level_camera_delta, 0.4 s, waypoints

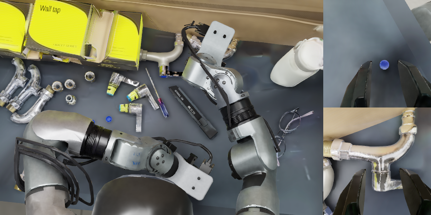R 104 910 245, 20 90 38, 89 0 -46, 38. L 67 914 -20, 52 79 -33, -53 -1 -85, 29. Camera 943, 0 99 15, 100 0 0

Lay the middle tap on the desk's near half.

R499517502499500501500 L499519500500500501499
